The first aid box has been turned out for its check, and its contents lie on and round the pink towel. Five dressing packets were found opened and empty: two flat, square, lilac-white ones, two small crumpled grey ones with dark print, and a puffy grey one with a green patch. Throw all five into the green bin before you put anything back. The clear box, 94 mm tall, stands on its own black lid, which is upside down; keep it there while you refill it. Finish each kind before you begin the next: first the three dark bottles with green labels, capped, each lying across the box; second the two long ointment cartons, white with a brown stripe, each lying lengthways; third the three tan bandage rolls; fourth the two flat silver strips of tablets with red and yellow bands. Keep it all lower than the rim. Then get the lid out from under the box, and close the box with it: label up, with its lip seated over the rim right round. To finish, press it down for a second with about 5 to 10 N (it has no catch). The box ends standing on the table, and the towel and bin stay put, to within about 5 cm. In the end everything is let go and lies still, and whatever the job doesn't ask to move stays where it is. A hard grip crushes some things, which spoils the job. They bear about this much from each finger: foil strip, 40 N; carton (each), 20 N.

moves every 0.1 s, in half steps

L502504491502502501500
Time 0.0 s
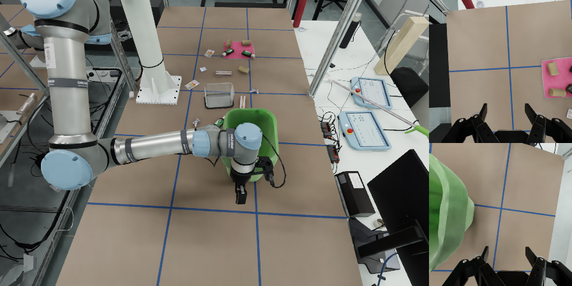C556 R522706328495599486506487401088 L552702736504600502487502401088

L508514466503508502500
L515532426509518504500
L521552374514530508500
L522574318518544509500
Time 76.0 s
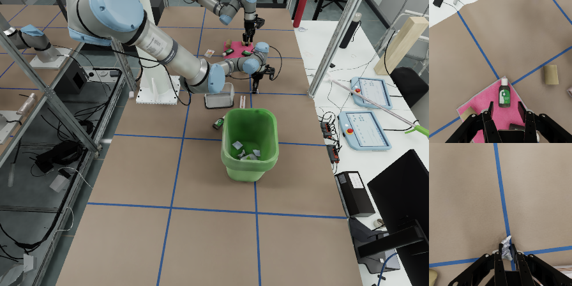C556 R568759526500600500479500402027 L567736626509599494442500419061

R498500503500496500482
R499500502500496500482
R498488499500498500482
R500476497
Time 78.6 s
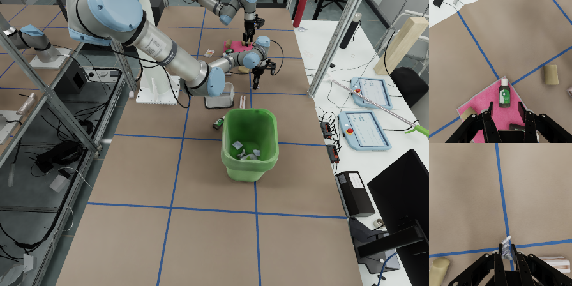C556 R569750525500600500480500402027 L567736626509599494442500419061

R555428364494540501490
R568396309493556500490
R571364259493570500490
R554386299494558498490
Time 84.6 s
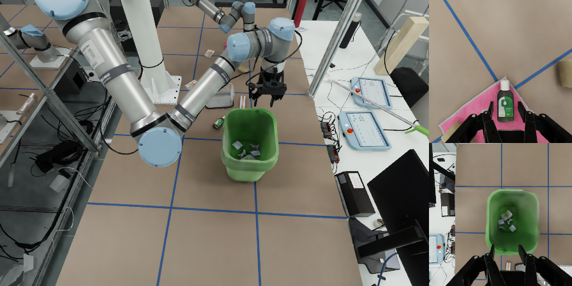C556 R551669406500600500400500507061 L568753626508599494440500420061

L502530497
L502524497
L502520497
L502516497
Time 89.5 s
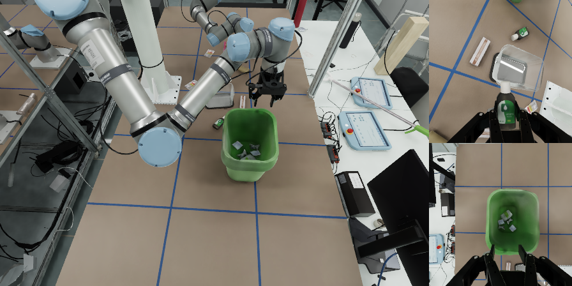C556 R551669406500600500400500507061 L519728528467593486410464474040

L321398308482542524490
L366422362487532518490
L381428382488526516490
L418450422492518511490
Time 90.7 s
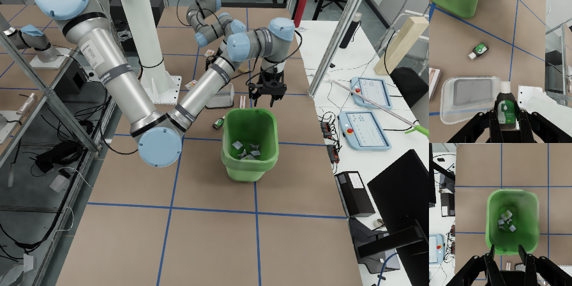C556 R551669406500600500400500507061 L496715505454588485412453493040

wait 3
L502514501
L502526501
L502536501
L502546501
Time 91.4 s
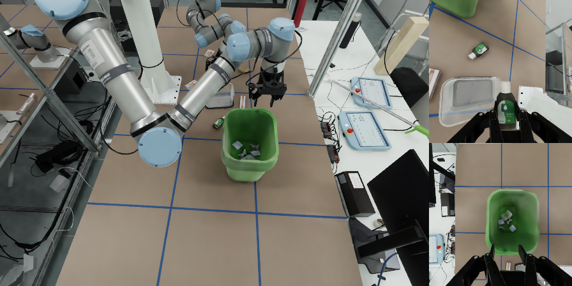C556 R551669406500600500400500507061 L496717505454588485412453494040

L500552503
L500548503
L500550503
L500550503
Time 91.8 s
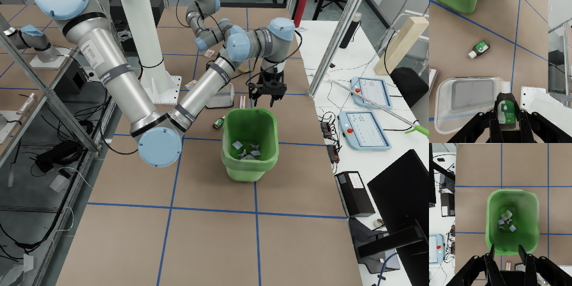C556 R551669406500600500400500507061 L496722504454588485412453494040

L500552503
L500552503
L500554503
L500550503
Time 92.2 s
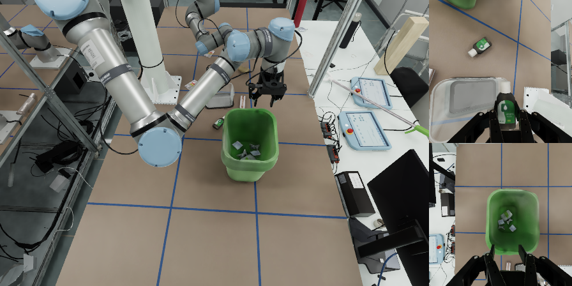C556 R551669406500600500400500507061 L496728504454588485412453494040

L502550504
L502550504
L501552506
L501552506
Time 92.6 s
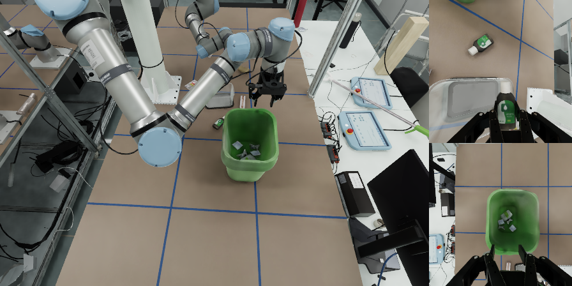C556 R551669406500600500400500507061 L496734504454588485412453494040

L501554506
L499554504
L500548503
L500548503
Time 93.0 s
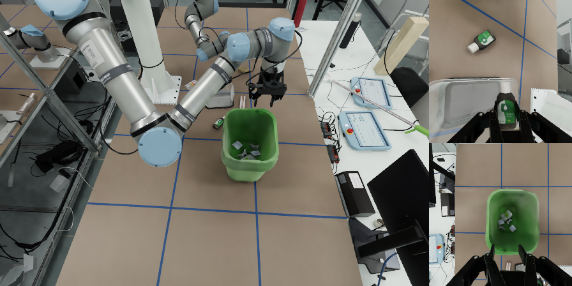C556 R551669406500600500400500507061 L496739504454588485412453493040

L502548504
L500550503
L500552503
L500552503
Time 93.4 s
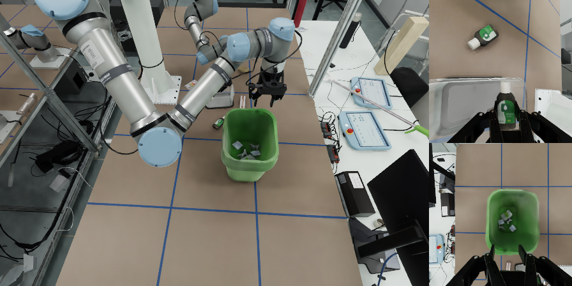C556 R551669406500600500400500507061 L496745505454588485412453493040

L502552501
L500544500
L500538500
L500532500
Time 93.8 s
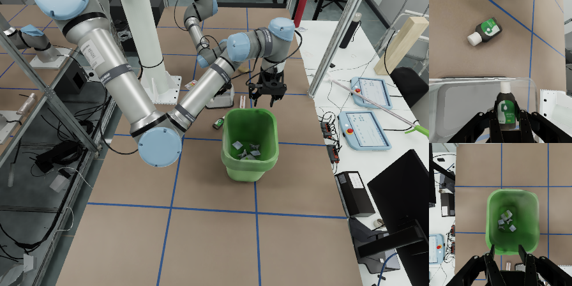C556 R551669406500600500400500507061 L496751505454588486412453493040

L500526500
L501520498
L501514498
L501510498
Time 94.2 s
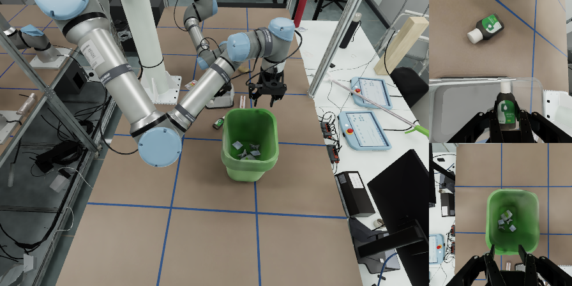C556 R551669406500600500400500507061 L496754505454588486412453493040

L500506500
L500504500501498498490
L500502500501498498514
L500500500501500498510
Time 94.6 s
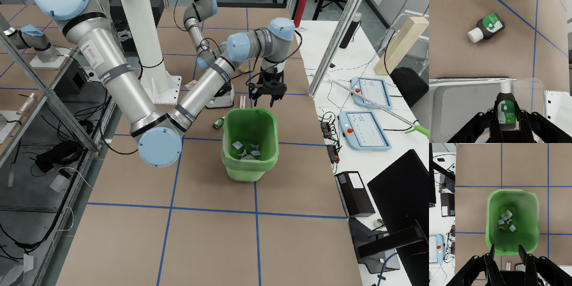C556 R551669406500600500400500507061 L496754505454588486412453493040

L500498500500500500510
L500496500500500500510
L500486500500500500507
L500474500
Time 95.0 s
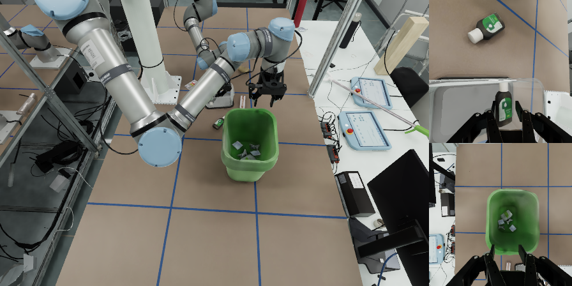C556 R551669406500600500400500507061 L496754505455588486412453493050

L502464501
L502458504
L504454505
L504462505
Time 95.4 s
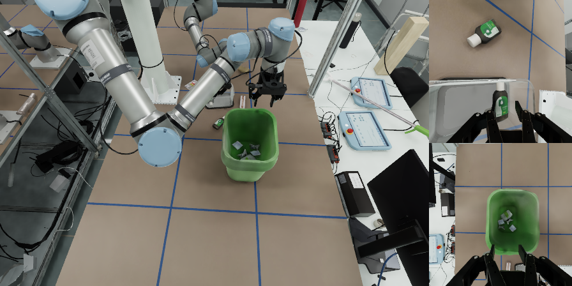C556 R551669406500600500400500507061 L496749504455588486412453493049

L502462504
L502460504
L502458504
L504454505
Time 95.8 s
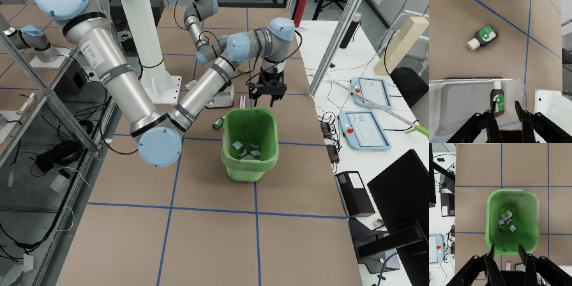C556 R551669406500600500400500507061 L496744504455588486412453493049

L504454505
L504462505
L504462505
L505462504
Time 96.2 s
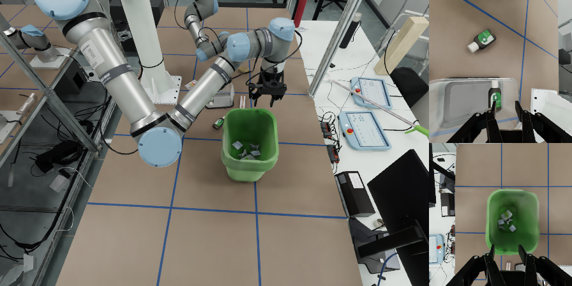C556 R551669406500600500400500507061 L496739504455588486412453493049

L505458504
L503454502
L503452502
L503460502
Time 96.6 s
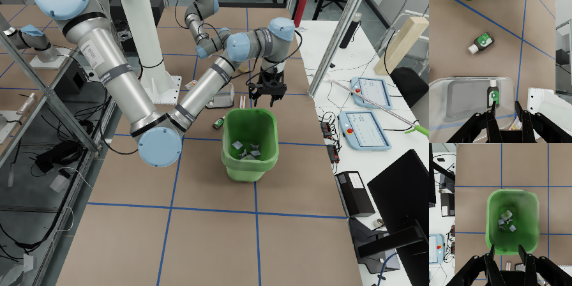C556 R551669406500600500400500507061 L496734505455588486412453492049

L502458501500500500511
L503458500500500500511
L503454500500500500511
L503450500499500502511
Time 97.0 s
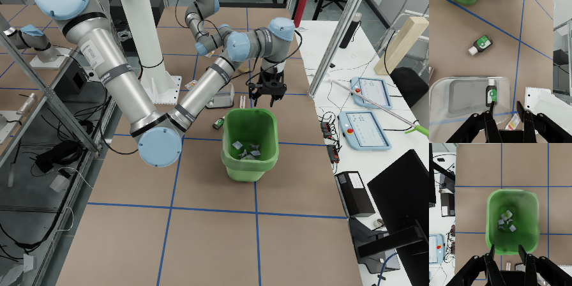C556 R551669406500600500400500507061 L496729505455588486412453492058

L503448500499500502505
L503448500
L503446500
L503458500
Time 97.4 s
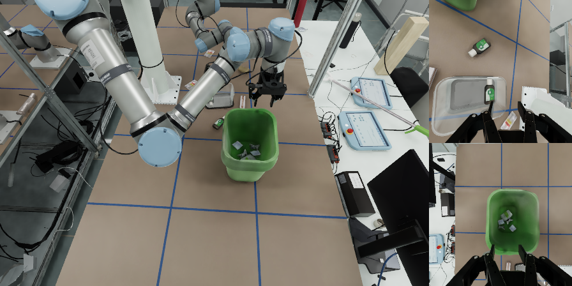C556 R551669406500600500400500507061 L496723505454588486412453492060

L503470500
L503482500
L503490500
L503494500
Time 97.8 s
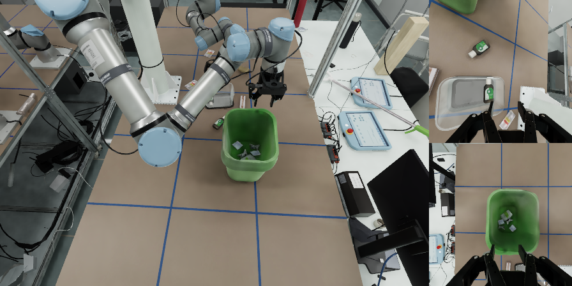C556 R551669406500600500400500507061 L496720505454588486412453493060

hold
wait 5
L500504500
hold
hold
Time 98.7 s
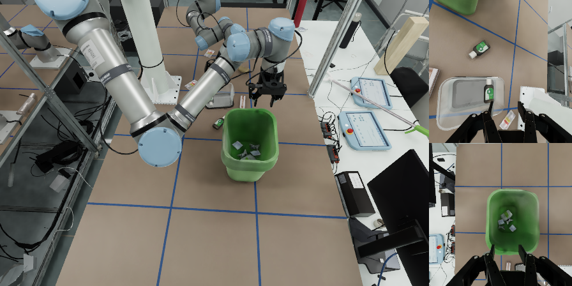C556 R551669406500600500400500507061 L497720505454588485412453493060

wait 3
L503506510500502497500
L518520533498508493500
L539540571494514488500
L563564621491524481500
L589582670488534476500
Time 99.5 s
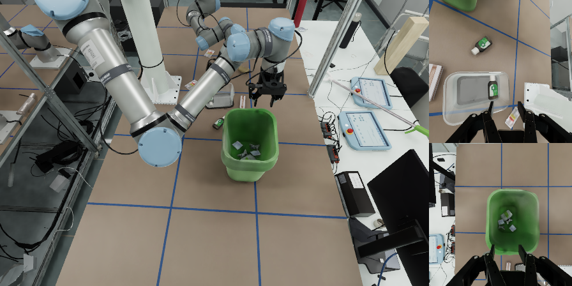C556 R551669406500600500400500507061 L500725512457589486410456498060

L606596720485542469500
L588578684489536474500
L594578716490542470500
L596576747489548467500
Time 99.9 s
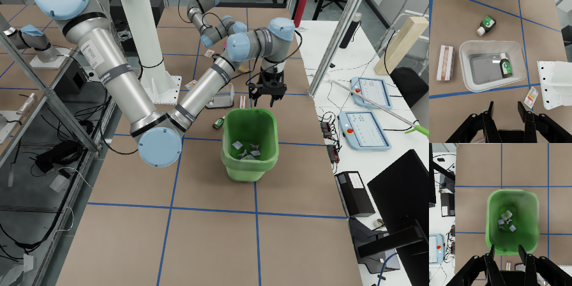C556 R551669406500600500400500507061 L511735535466593488407467515060

L577558703493538472500
L581556741493546470500
L578548769495552466500
L560534718496542472500
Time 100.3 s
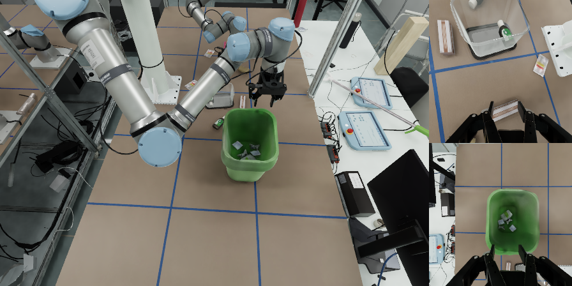C556 R551669406500600500400500507061 L521743564476596490408480534060

L559526747497548470500
L553516762500552470500
L539508710501542476500
L533500725502546474500
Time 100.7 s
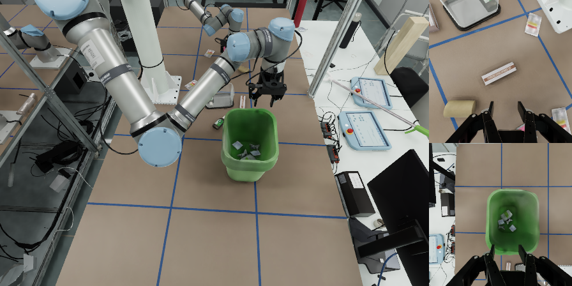C556 R551669406500600500400500507061 L527746592485599494415491552060

L525490725505546474500
L519482730506548475500
L513476718508546476500
L507472686507540480500
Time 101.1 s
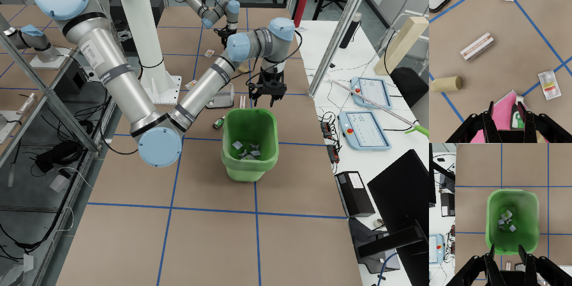C556 R551669406500600500400500507061 L530745619495600498426498567060

L502476638506530485500
L501482590504520491500
L499488552502512494500
L500492527500506497500
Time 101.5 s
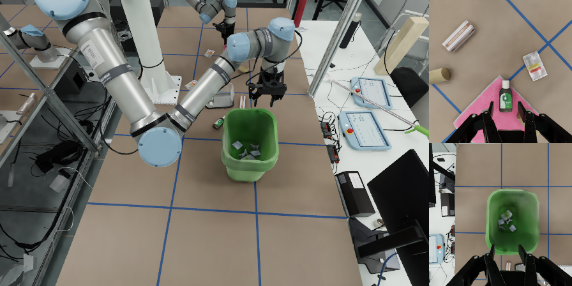C556 R551669406500600500400500507061 L530743632500600500433500574060

L501494513
L501496508
L502496504
hold
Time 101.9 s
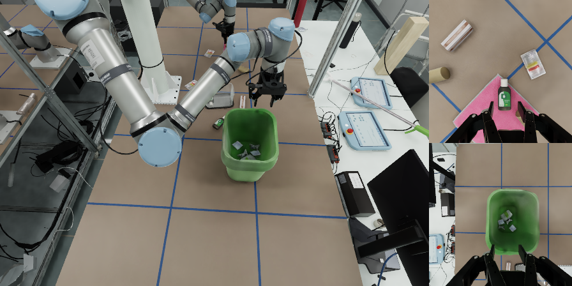C556 R551669406500600500400500507061 L530742633500600500433500574060

hold
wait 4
L498512499
L500524500
L500536500
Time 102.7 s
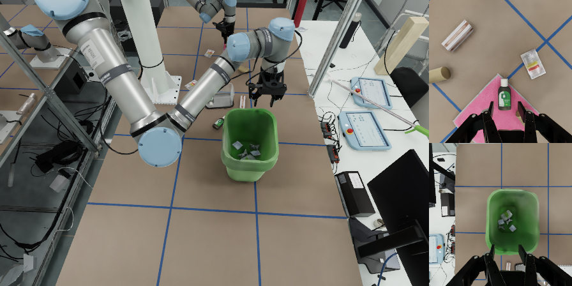C556 R551669406500600500400500507061 L530743633500600499433501574060

L500546500
L500550500
L500552500503502500500
L500544500
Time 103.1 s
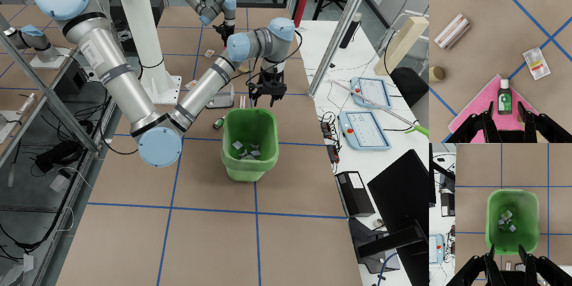C556 R551669406500600500400500507061 L530748633500600500433500575060

L500544500
L500544500
L500540500
L500536500
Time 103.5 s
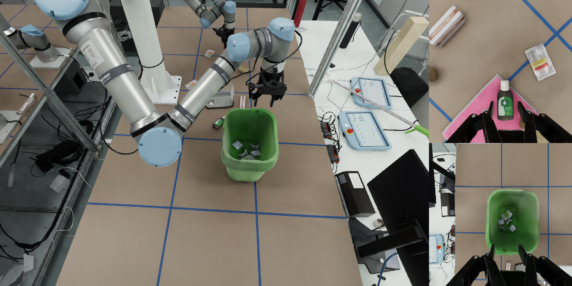C556 R551669406500600500400500507061 L530753633500600500434500575060

L500532500
L498528499
L498524499
L498518499
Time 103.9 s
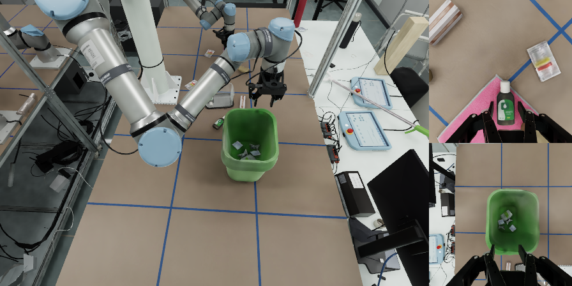C556 R551669406500600500400500507061 L530756633500600500434500575060

L498514499
L500510500500498500468
L500506500500498500468
L500504500500498500468
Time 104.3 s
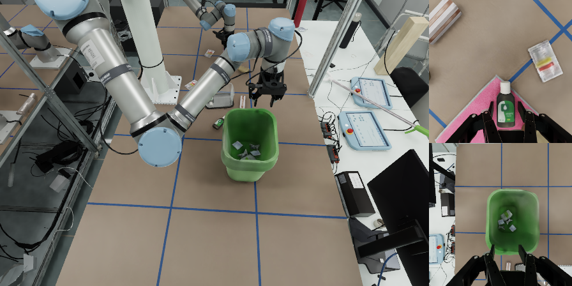C556 R551669406500600500400500507061 L530757633500600500434500575055

hold
L500502500500498500477
L500502500500496500488
L500490500500498500489
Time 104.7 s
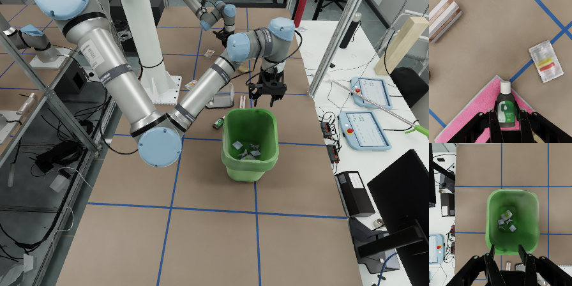C556 R551669406500600500400500507061 L530757633500600500433500574040

L500478500500498500489
L500466500
L500454500
L499450502
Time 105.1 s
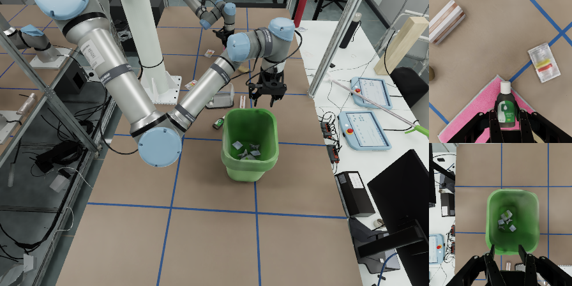C556 R551669406500600500400500507061 L530754633500600500432500574040

L499448502
L499446502
L500458503
L500456503
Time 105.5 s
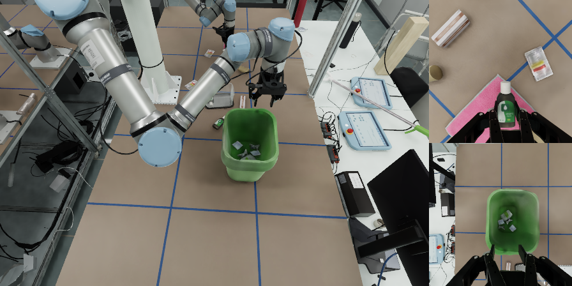C556 R551669406500600500400500507061 L530749633500600500432500573040

L500456503
L500452503
L500450503
L500448503
